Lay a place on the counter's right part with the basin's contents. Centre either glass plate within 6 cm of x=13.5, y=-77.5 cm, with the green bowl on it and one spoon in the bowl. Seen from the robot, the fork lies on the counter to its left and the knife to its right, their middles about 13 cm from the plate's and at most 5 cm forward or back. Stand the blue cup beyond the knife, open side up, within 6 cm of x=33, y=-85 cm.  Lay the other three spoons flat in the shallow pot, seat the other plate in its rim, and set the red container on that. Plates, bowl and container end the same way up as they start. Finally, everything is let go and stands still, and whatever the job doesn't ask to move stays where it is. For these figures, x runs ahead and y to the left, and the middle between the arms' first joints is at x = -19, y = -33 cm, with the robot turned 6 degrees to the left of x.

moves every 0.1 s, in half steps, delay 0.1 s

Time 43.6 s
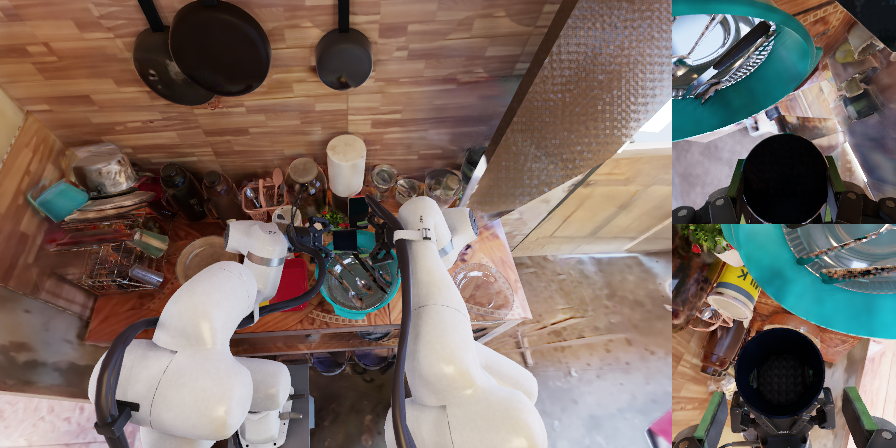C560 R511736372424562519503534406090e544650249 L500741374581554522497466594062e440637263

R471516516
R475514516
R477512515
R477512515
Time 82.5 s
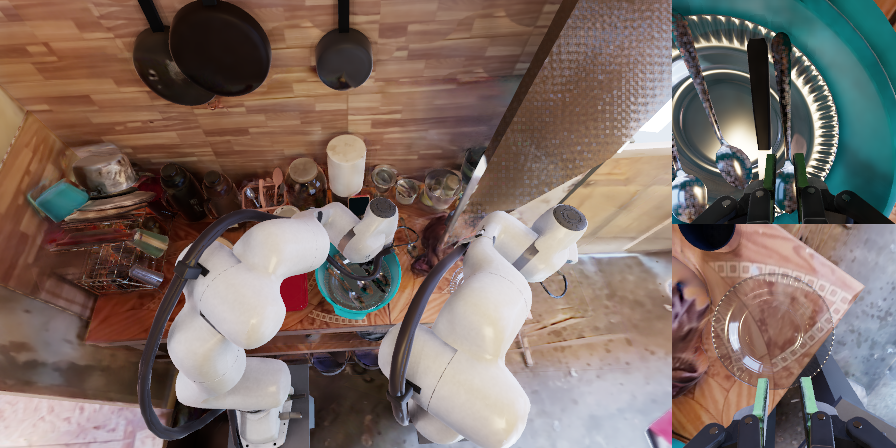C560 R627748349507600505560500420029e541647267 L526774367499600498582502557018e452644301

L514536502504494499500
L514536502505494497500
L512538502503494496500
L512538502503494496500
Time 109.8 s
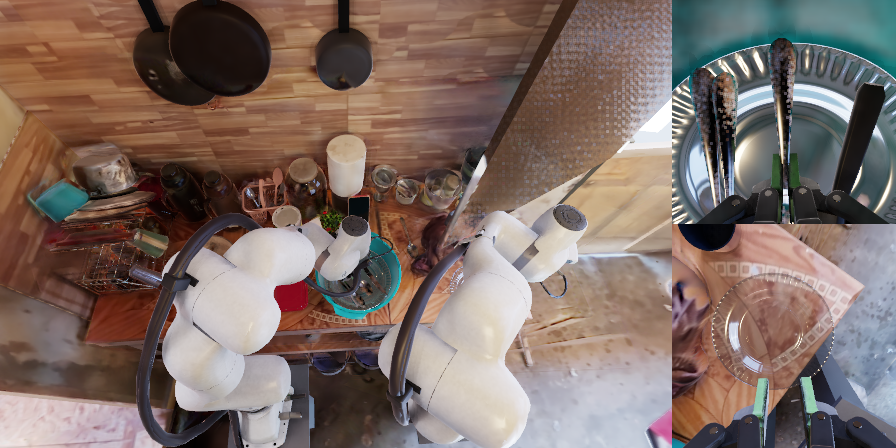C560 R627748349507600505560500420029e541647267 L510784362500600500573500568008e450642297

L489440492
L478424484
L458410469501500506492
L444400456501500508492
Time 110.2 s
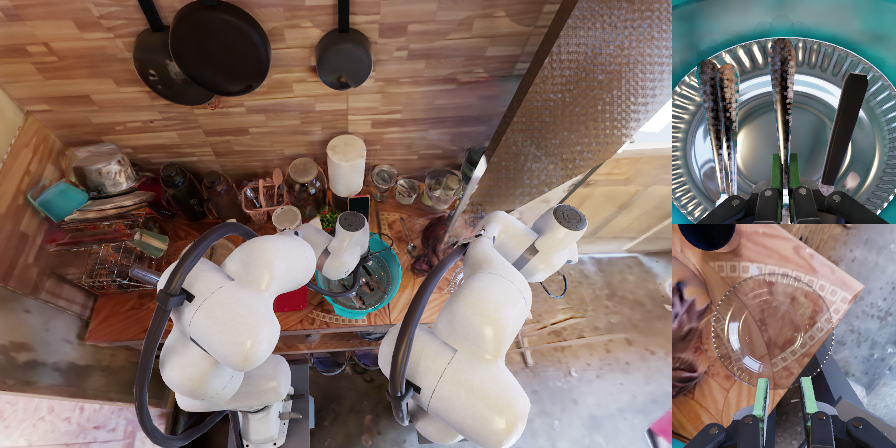C560 R627748349507600505560500420029e541647267 L510778362503600499573498569008e450640289

L443408454503500509492
L449420455503502507492
L465446468503502505492
L477468478
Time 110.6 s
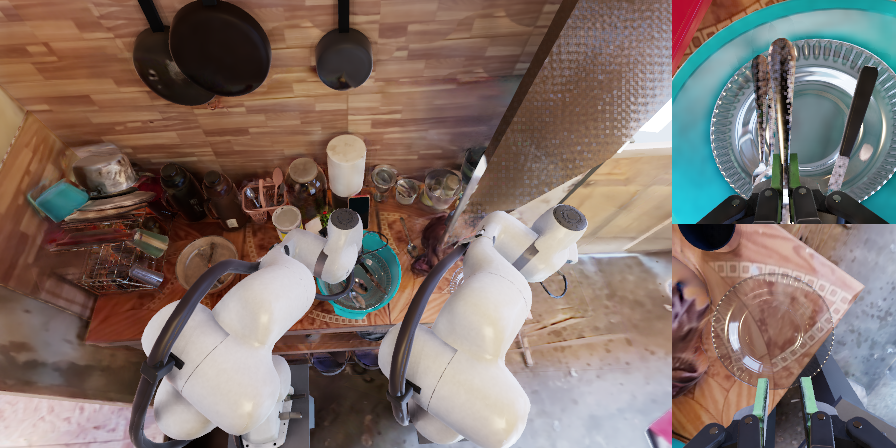C560 R627748349507600505560500420029e541647267 L504766357501600500573499569008e452638270

L488484484
L496492487
L502496490494500501492
L503496492
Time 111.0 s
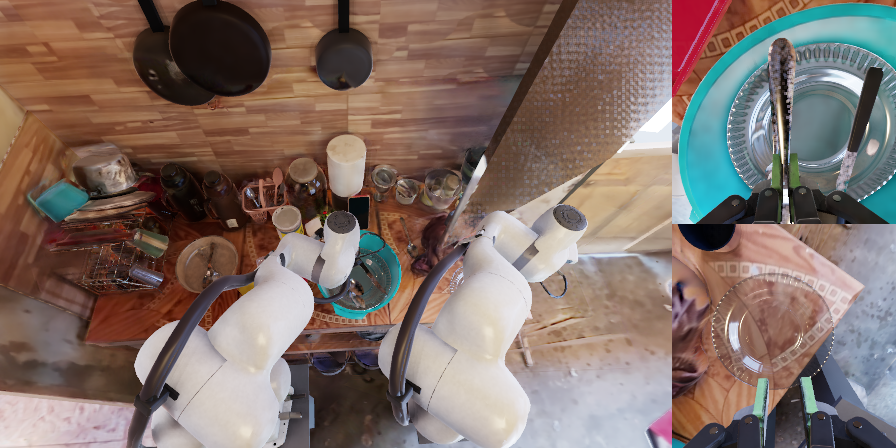C560 R627748349507600505560500420029e541647267 L501764355500600502573499568008e452639263

L505496497
L506496501
L506496503
L505496505
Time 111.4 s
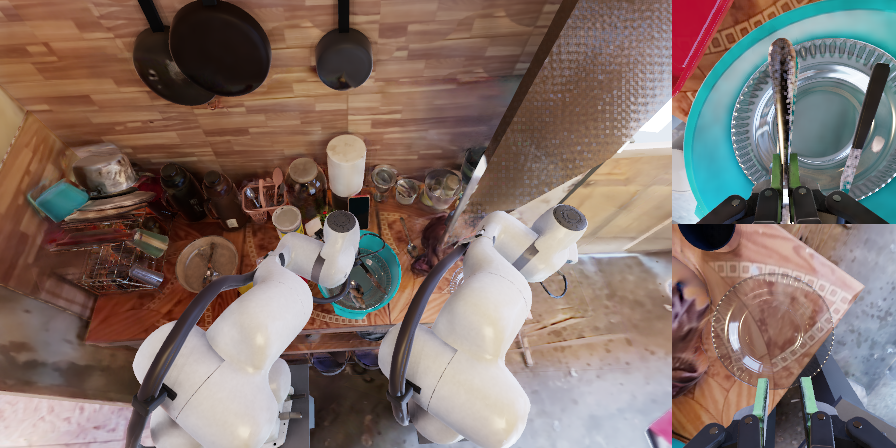C560 R627748349507600505560500420029e541647267 L501763354500600500573500568008e451638263

L504498503
hold
hold
L500504502
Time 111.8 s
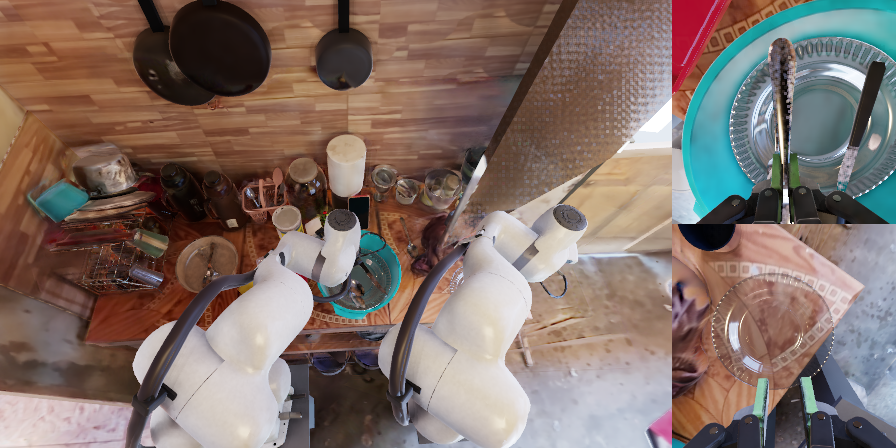C560 R627748349507600505560500420029e541647267 L502763354500600500573500568008e451638263

L500504502
L500504502
hold
hold
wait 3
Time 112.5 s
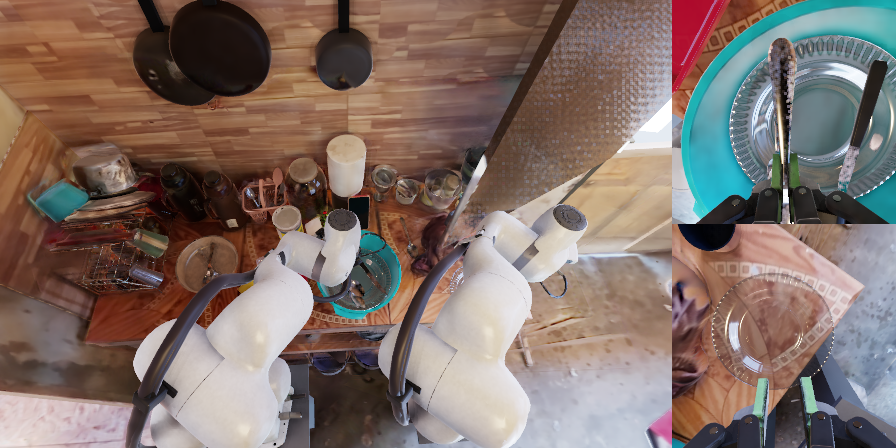C560 R627748349507600505560500420029e541647267 L502763354500600500573500568008e451638264

hold
hold
R476500500500510500500 L471492503500510500492
R451502502500522502500 L441484504500520500492
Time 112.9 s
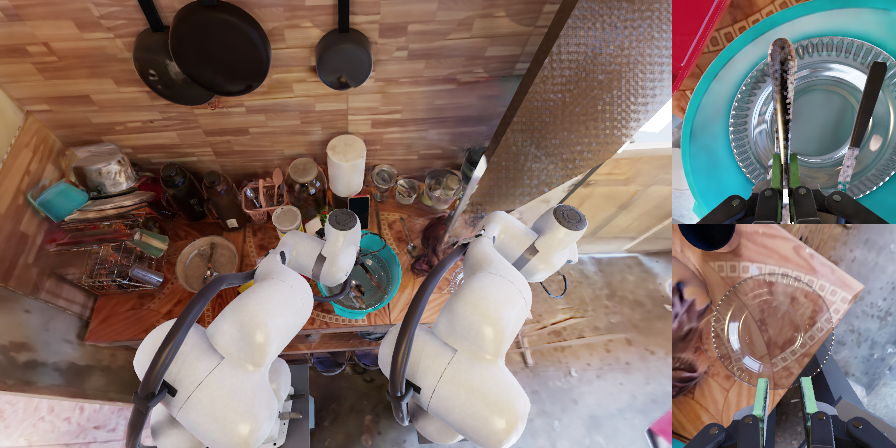C560 R627748349507600505560500420029e540647266 L502763354500600500573500568008e451638264

R453500502502520500500 L443486503500520500492
R441500504504524501500 L425482498502526500492
R431500501504528501500 L416480492502532502492
R421504499504534503500 L402478490502538502492
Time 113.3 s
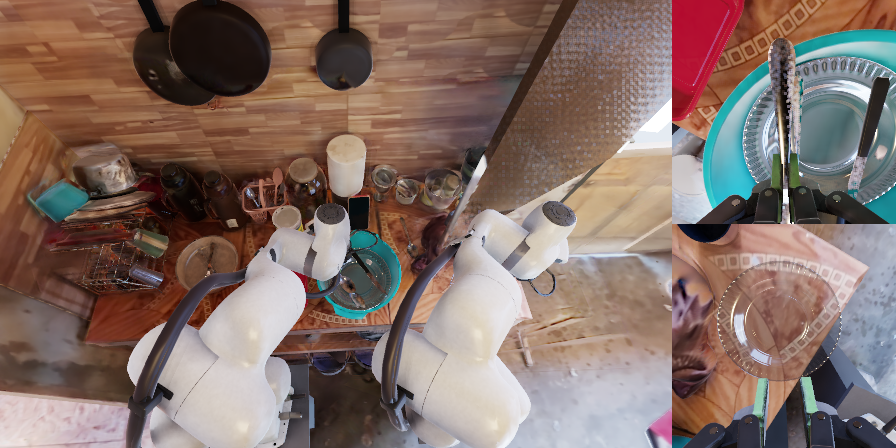C560 R621748350506600502552499414029e538649265 L494762357501600499578500562008e450638263

R436504498504528501500 L419480487504532501492
R436504498504528501500 L417484488504532501492
R432506497506530501500 L413490488504534501492
R421508499506534503500 L402492490502538500492
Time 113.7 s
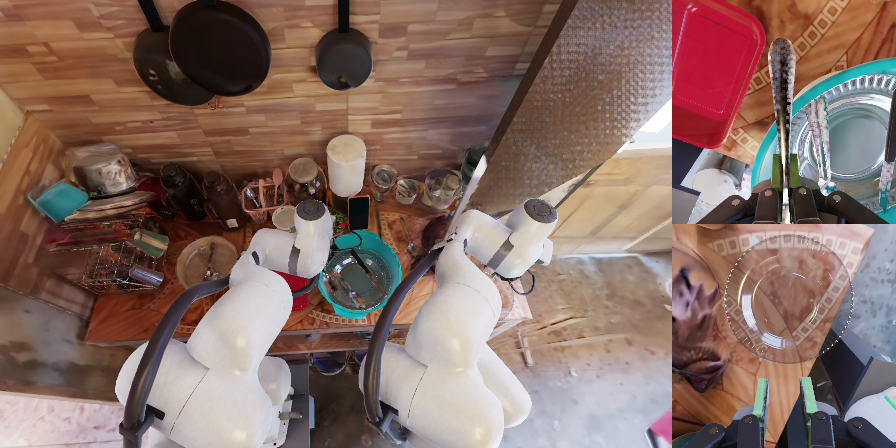C560 R611749350505600501539499408029e533653261 L482760359500600499586500551008e448639259

R437506500506528501500 L421494489502532500492
R436506498504530501500 L418498493502532500492
R433506499504532501500 L415502496502534502492
R425506500504536503500 L405506501502536500492
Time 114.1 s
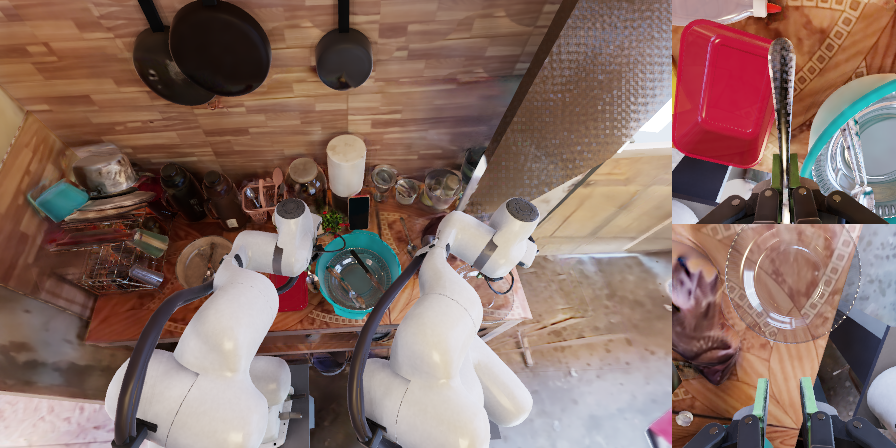C560 R601749351505600500525499403029e528657256 L471759360500600499592500539008e446639257

R439506500506528501500 L421506499502528500492
R437504500506528501500 L421508501502530500492
R435504502506530501500 L418512505502532500492
R425506502506534503500 L410514508502536498492
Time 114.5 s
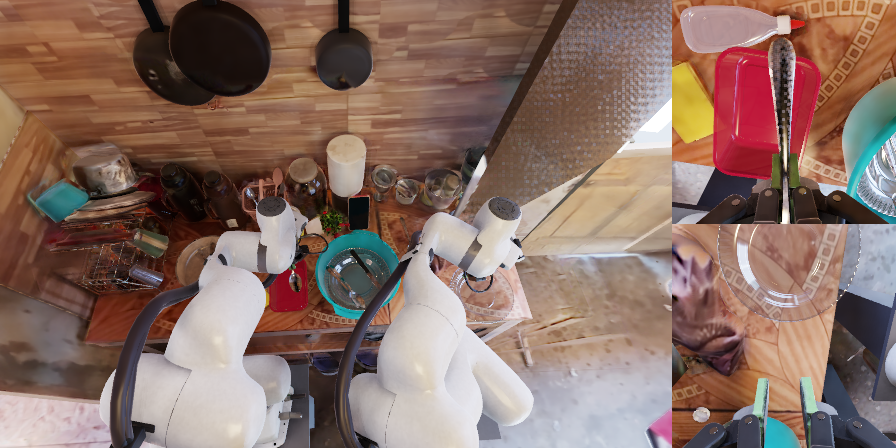C560 R592750351504600499511499401029e525662252 L458760361499600499596501527008e445638258

R441506501506528503500 L428514506502530498492
R439504502506528503500 L428518508502530498492
R435504503506532503500 L425520512504532499492
R424504506506534503500 L417522515502536498492
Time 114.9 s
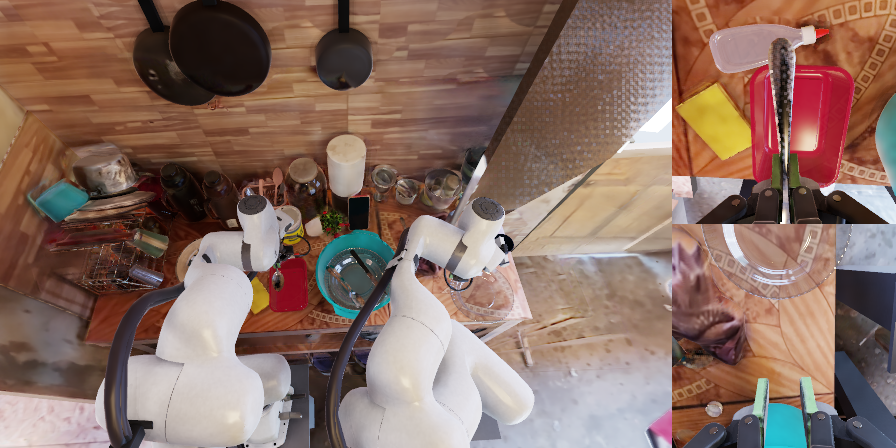C560 R583750351503600499496499400029e523666248 L446761363499600499599501514008e444638260

R438502506506528503500 L431520511502530498492
R434500509506528503500 L429520511502530498492
R429500513506530503500 L426518516502532498492
R420502515506534503500 L416518521502536498492
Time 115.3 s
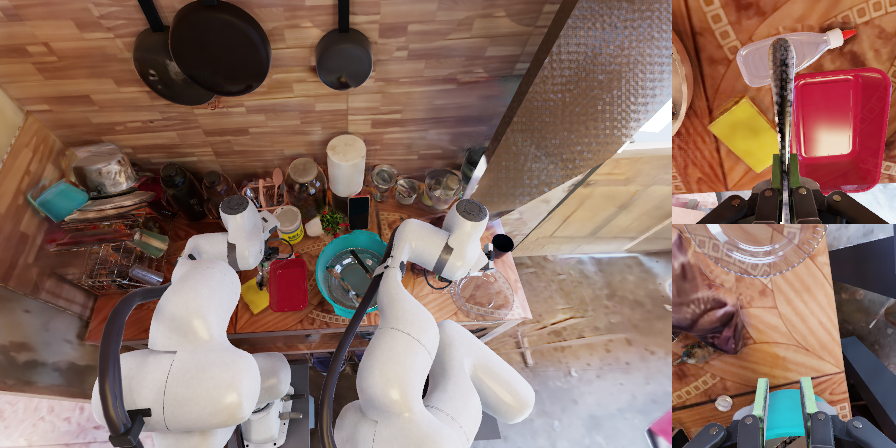C560 R573751351503600499482499402029e521671244 L435763365499600499600501501008e442637263

R435500516504526503500 L432514517503530496492
R432502517504528503500 L432514519501530496492
R427504523506530503500e479534494 L428516521500534498492
R417506527505534505500e478534496 L417516525502536498492
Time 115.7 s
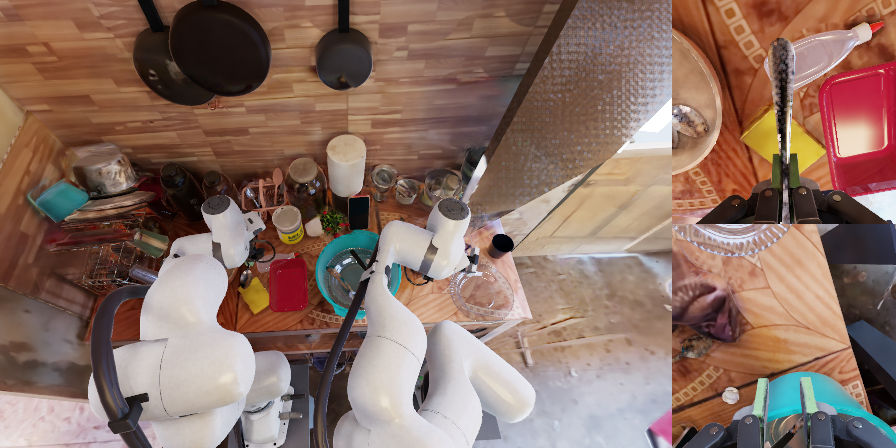C560 R564752352502600498468499405029e520674242 L423765367499600499599500489008e440637268

R431504523506528503500 L434516522502530498492
R431504525504528503500 L430516521500530498492
R428506531506532503500 L425516522500534498492
R417508537506534503500 L415516527500536498492
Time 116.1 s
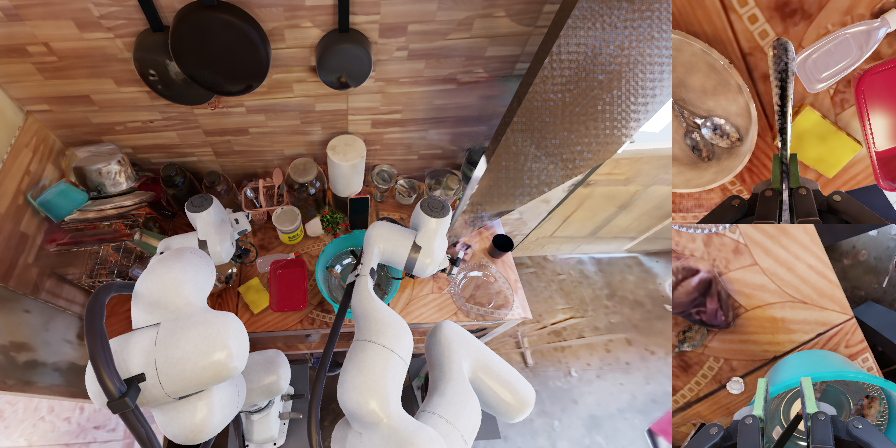C560 R554754355502600498455499411029e518677242 L412767369500600499597500476008e437637273

R432506531504528503500 L432516521502530498492
R431508537504528503500 L429518523502530500492
R428510543503532505500 L427518523502534500492
R419512550503536505500 L417518525502536500492
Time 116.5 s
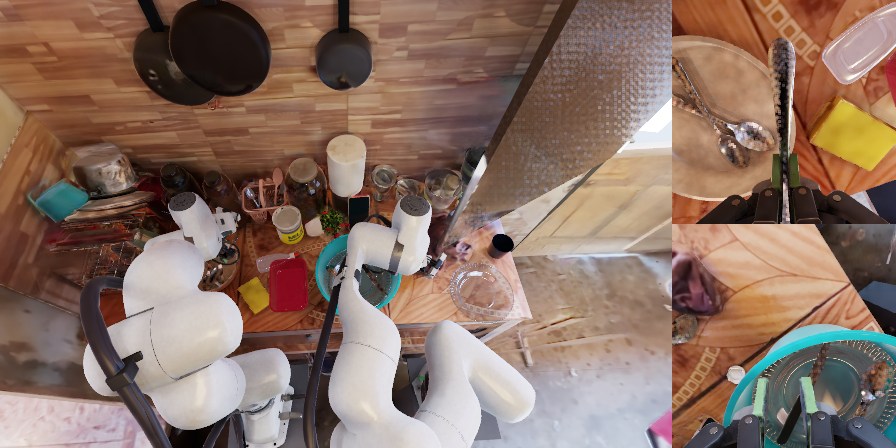C560 R543756358502600499442500418029e517679242 L400769372500600500593500464008e434637280

R434510544503528505500 L432514521500530498492
R430510545504530503500 L430522521500530498492
R423510548503532505500 L429528523500532498492
R412514553503536505500 L423536526502534498492
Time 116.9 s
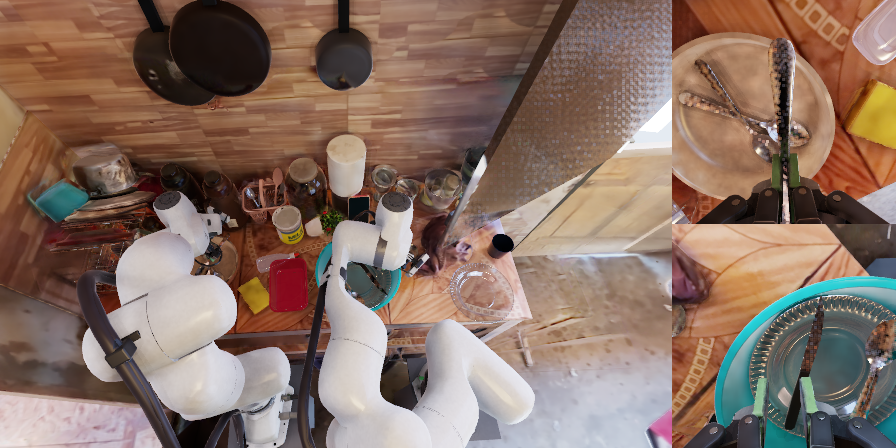C560 R534758362502600499431500428029e514680245 L389770374499600499588500452008e430638286

R430510545503528505500 L442530523502526498492
R438508543503524505500 L461552518503518496492
R445504540503522505500 L479570517503512496492
R447504540503522505500 L488580514503510494492
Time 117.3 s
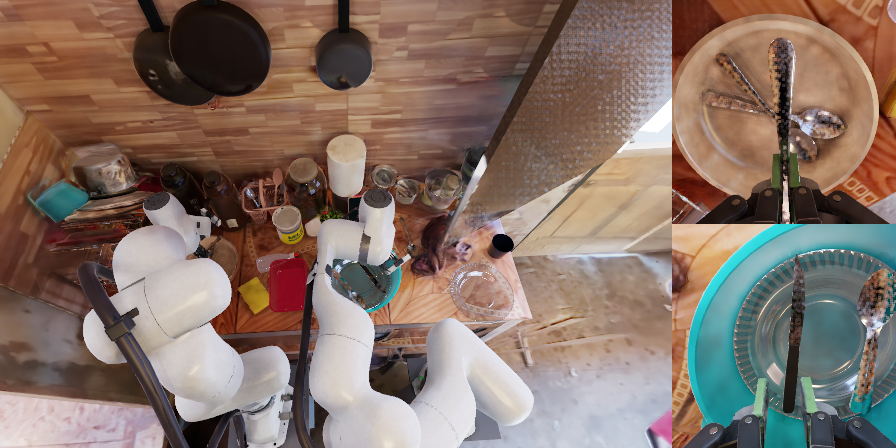C560 R524761367502600499422501438029e511682249 L379776376498600499582501443008e427641294

R458502534503516505500 L492566511503508496492
R471498528503512505500 L496558510503508496492
R482496521503506505500 L500548510505506497492
R489494518505504505500 L503544509505506495492
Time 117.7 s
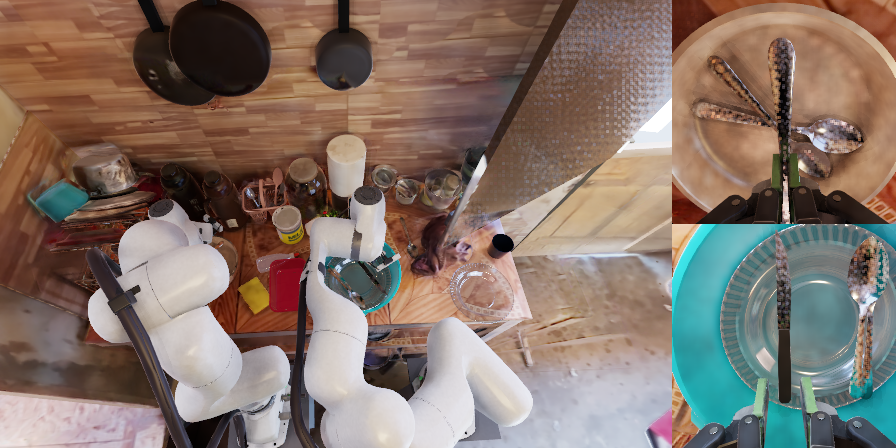C560 R519762369502600498418501443029e510683251 L377786376498600498581500442008e424644301

R489496516505504505500 L505534507505504495492
R489496516505504505500 L505530507505504497492
R493496515503502505500 L507524509505504497492
R498496512 L509522510505504497492
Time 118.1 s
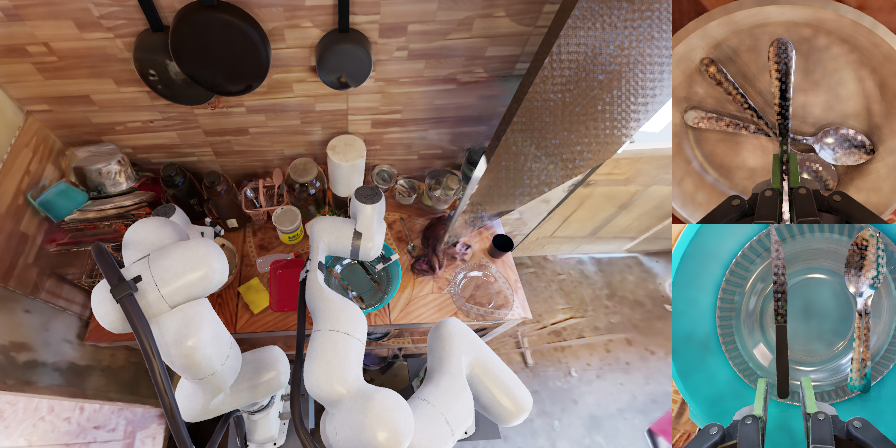C560 R518761370501600499417500444029e509683252 L376791376498600498581500442008e422646306

R499498508 L509522510505504497492
L511522508505504497492
L511522508505506495492
L511518508505506495492
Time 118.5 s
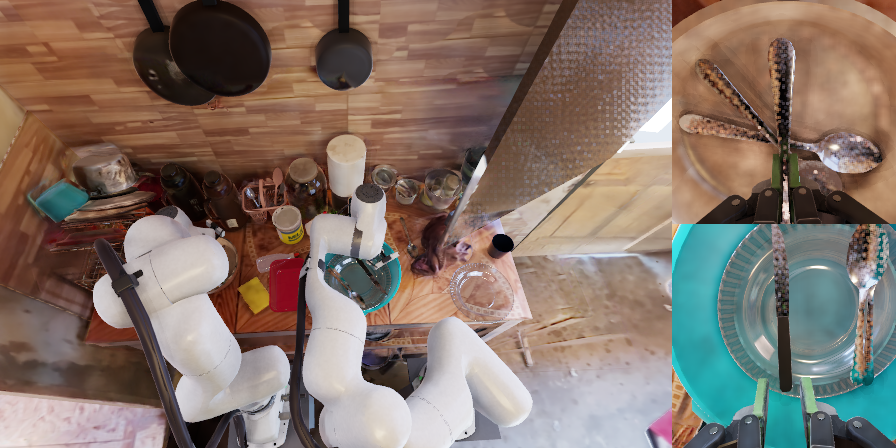C560 R518761371500600500416500445029e509684252 L376794376498600498581500442008e421647308

L511510508505504495492
L509506508505504497492
L509502508505504497492
L509500508505504497492
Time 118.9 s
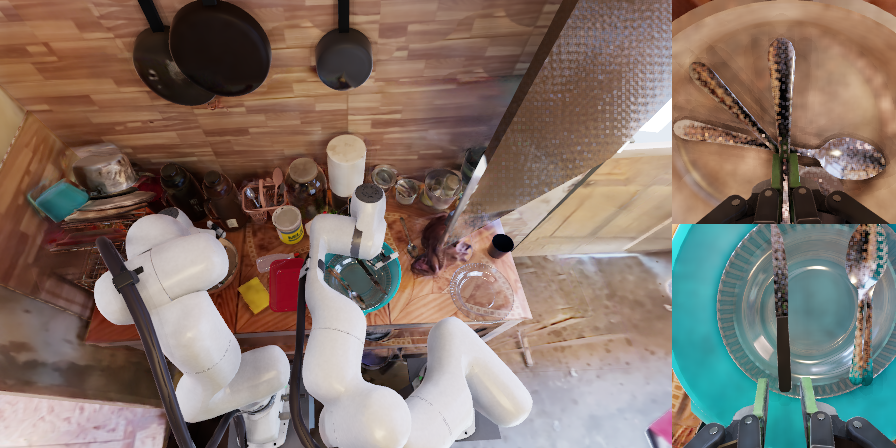C560 R518761371500600500417500445029e509684252 L376796376499600498581500441008e421648309

L509500508505504497492
L509500506505504497492
L506500503
L504500499
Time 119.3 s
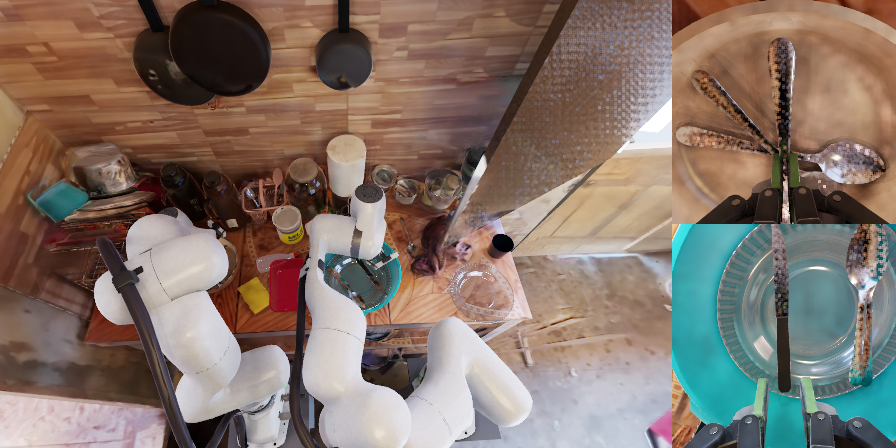C560 R518761371500600500417500444029e509684252 L377796377500600500580500440008e421648309

L503500496
L503500496
L503500496
L503500496
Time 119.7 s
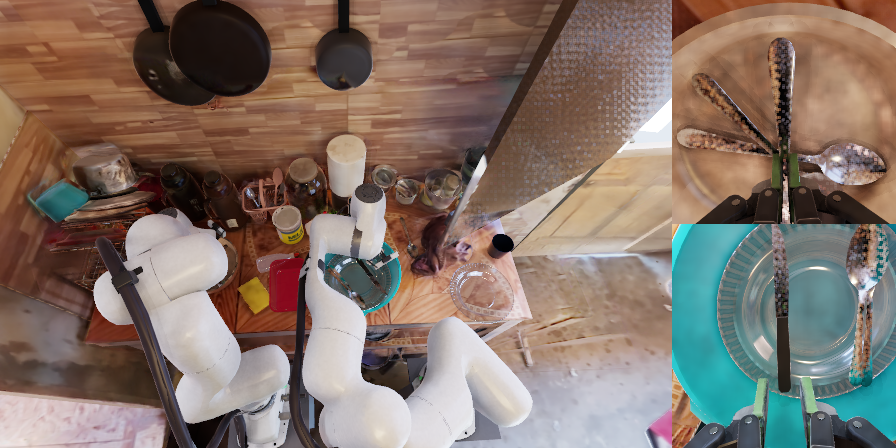C560 R518761371500600500417500444029e509684252 L377796377500600500580500440008e421648309

L503500496
hold
hold
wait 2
R505526495 L500498500500500500514
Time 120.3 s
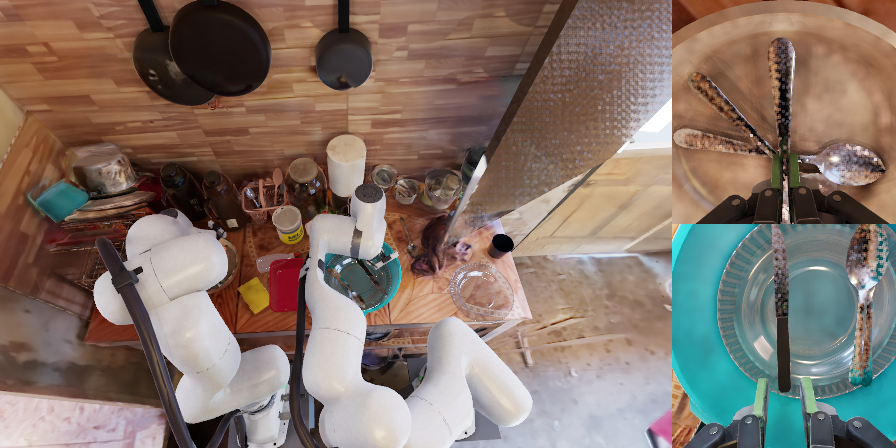C560 R518761371500600500417500444029e509684252 L377796377500600500580500440008e421648309

R506550491 L500498500500500500509
R510574489 L500478500500500500509
R515584494 L500458500
R516564503507500497500 L500458498
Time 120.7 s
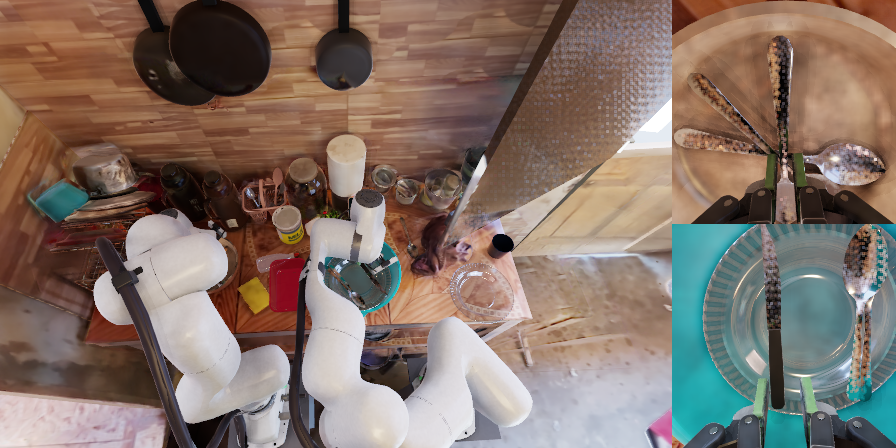C560 R517768369499600497417497444029e508685252 L377796377500600501580500440016e421648309

R517546509507500497500 L503444494
R512532512509500497500 L504442488
R510526516509500497500 L504440487
R508522513507500497500 L503444484
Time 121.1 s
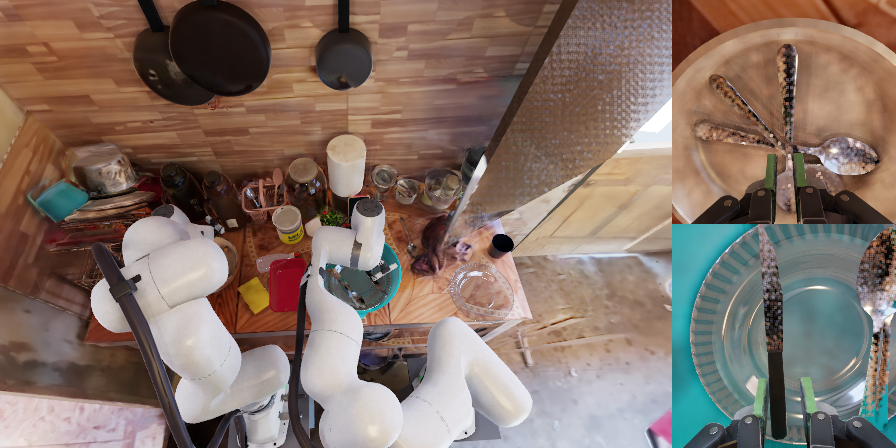C560 R518776368499600497417498444029e507687252 L377790379500600503580501440016e422645305

R508518513507500497500 L501452482494500501500
R508518513506500499500 L499462482494498501500
R508518515506500499500 L497468481492498501500
R510520516506500499500 L497472481492498501500
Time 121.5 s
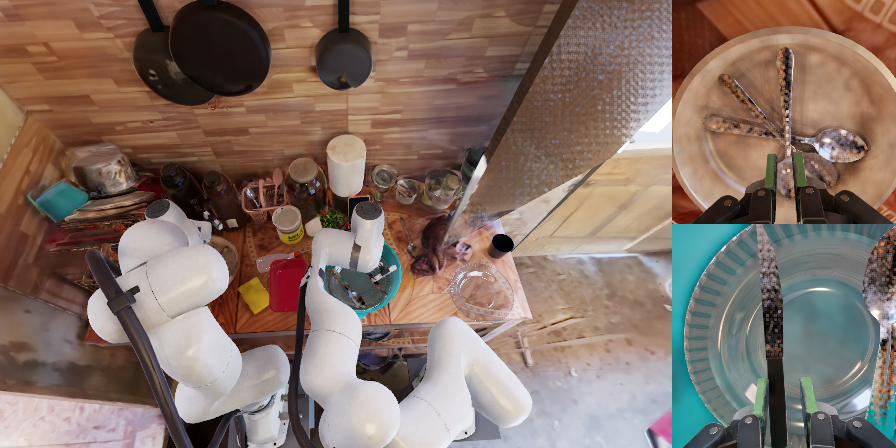C560 R518779368499600497417498444029e507688253 L378783379501600503579501439016e424643301

R510520514507500497500 L497472481491498503500
R508520513507500497500 L495472483493496503500
R508518513507500497500 L494474485493496503500
R508512513506500499500 L496480485493496503500
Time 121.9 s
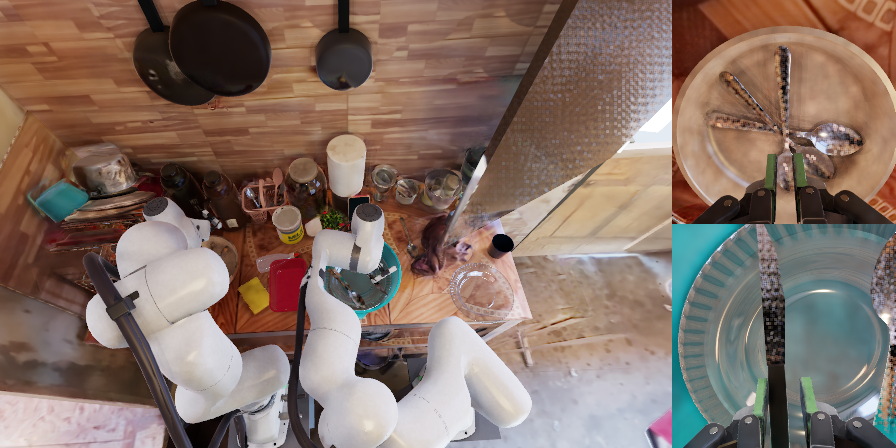C560 R518782368499600497417498444029e506689254 L378781379501600503579501439016e424642299

R508506513506500499500 L496486485494496501500
R508502513508500499500 L497490483494496501500
R506500513508500499500 L497492483492496501500
R506500513507500497500 L497492483492496501500
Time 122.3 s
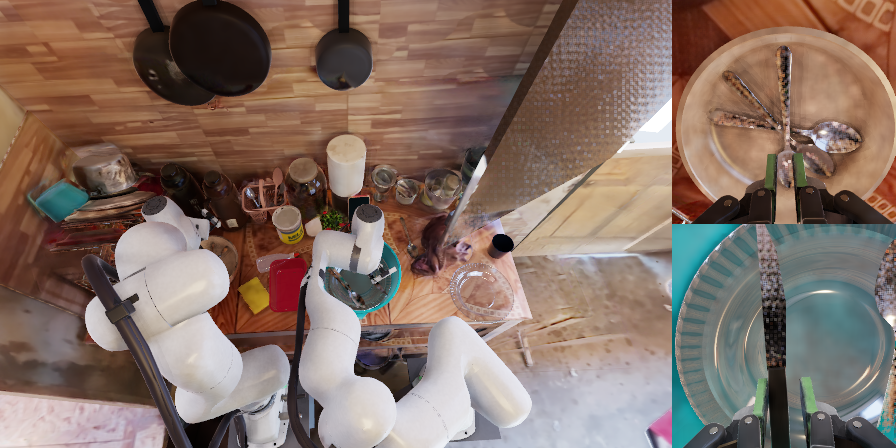C560 R518783368499600497417498445029e506689254 L378779379501600503579501439016e425642298

R506500511507500497500 L496492485494496501500
R505500509 L496492489495496503500
R503502505 L497492495
L502496498
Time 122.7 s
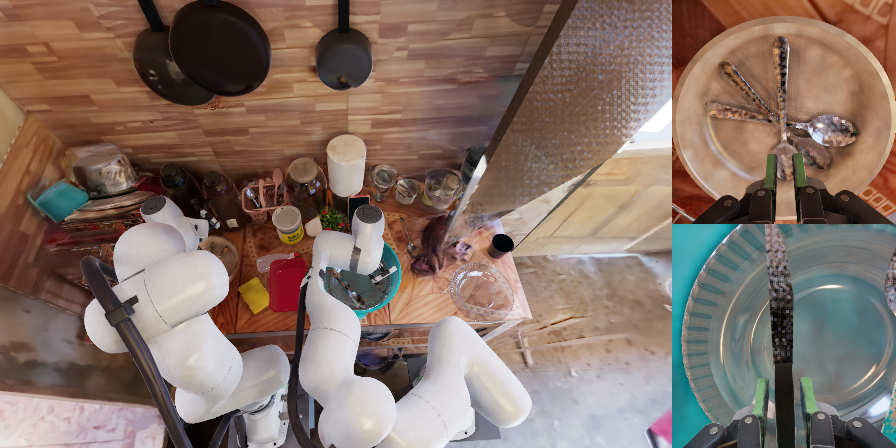C560 R519783369500600499417500445029e506689254 L377779377500600501580500440016e425642297

L504500501
hold
hold
hold
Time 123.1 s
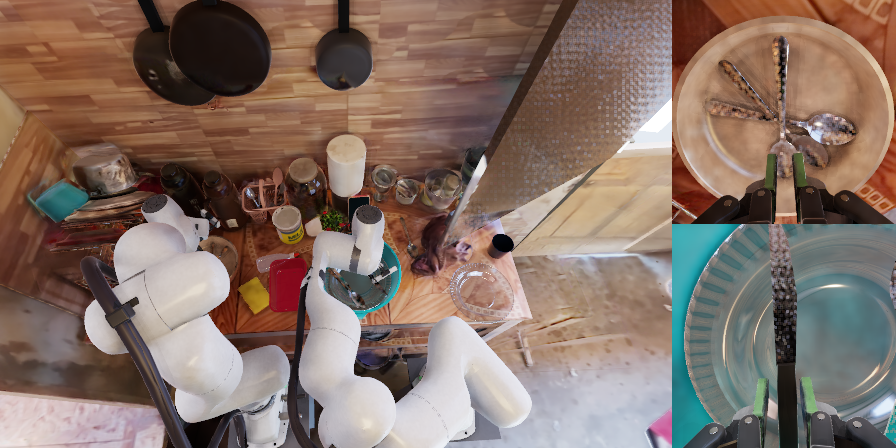C560 R519783370500600500417500445029e506689254 L377778377500600500580500440016e425642296

hold
hold
hold
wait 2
R500498500500500500470
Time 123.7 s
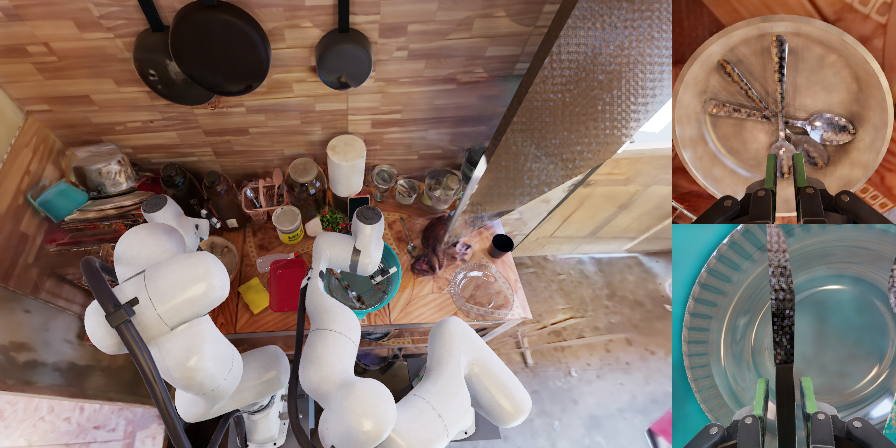C560 R519783369500600500417500444029e506689253 L378778377500600500580500440016e425642296

R500498500500500500470
R500498500500500500474
R500498500500500500484
R500498500500500500484
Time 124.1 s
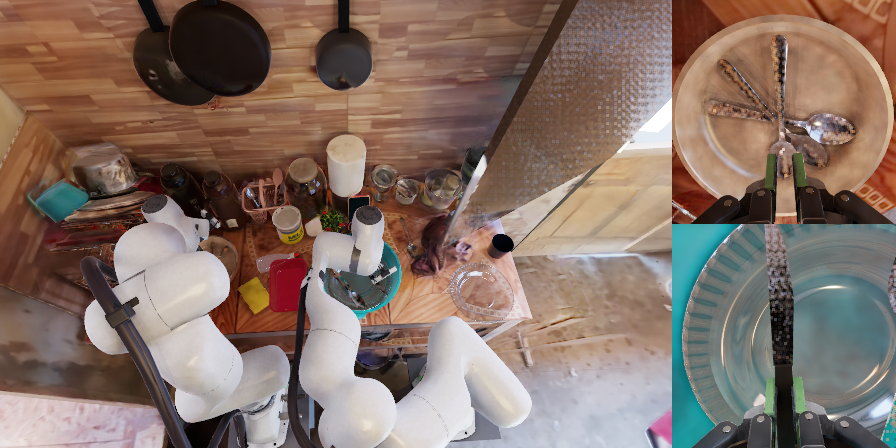C560 R519783369500600500417500444015e506689253 L378778377500600500580500440016e425642296

R500498500500500500484
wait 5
R500480500
R498460500
R491438492
R485426481
R467416464
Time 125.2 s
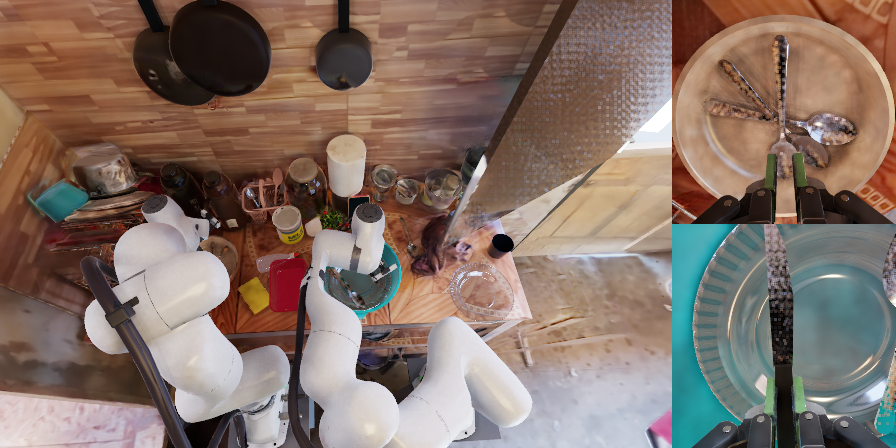C560 R518777371500600503417501444015e507688252 L377778377500600500580500440016e425642296

R453412452492502499490
R451422453492502499490
R456434458492502497490
R474460471492502497490
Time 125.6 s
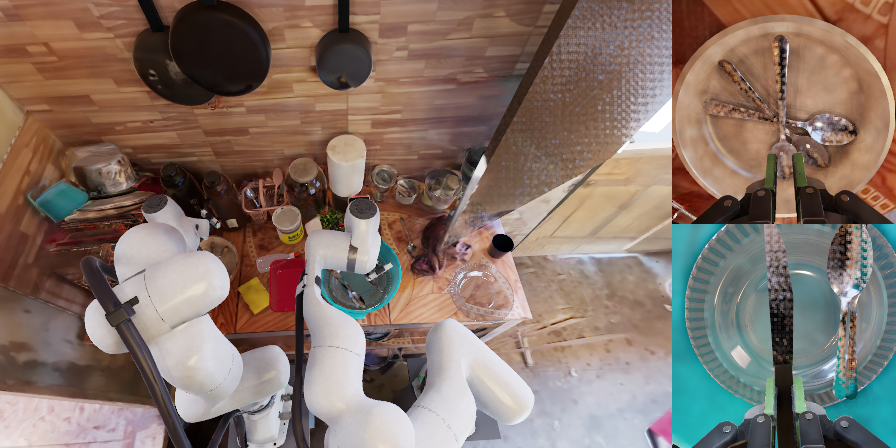C560 R512765366498600503417500444015e511686245 L377779377500600500580500440016e425642297

R491480482493502495490
R504492490493502495490
R507496493493502495490
R507496495493502495490
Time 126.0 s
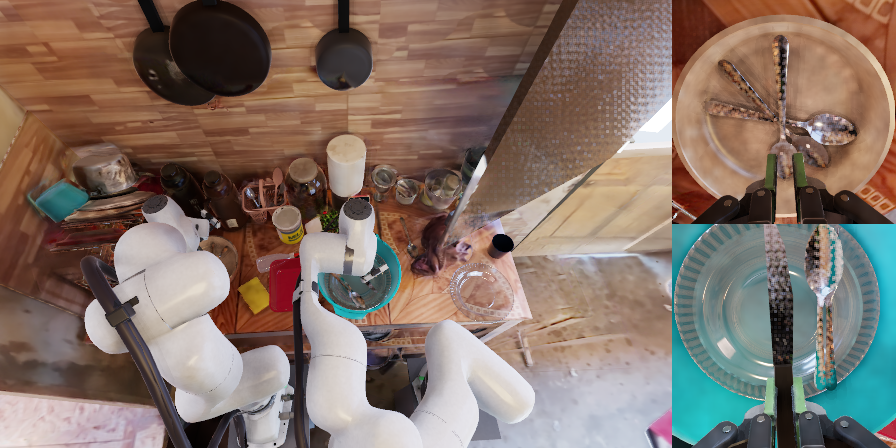C560 R509762364498600503418500443015e513685242 L377779377500600500580500440016e425642297

R507496495493502495490
R504494499494502497490
R502494502
R500496502
